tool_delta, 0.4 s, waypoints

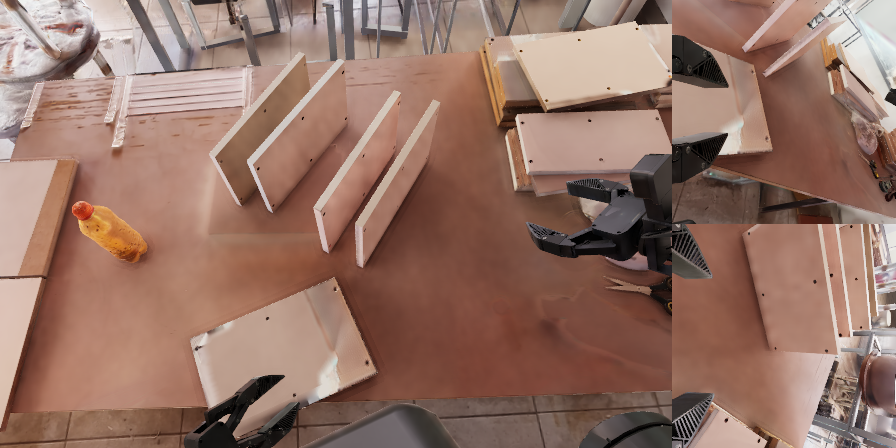R 306 680 345, -54 60 59, 74 1 67, 103. L -130 756 55, 60 50 62, 45 43 -78, 46. Camera 871, -5 90 43, 100 6 0

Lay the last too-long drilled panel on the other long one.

L609389581519503463499
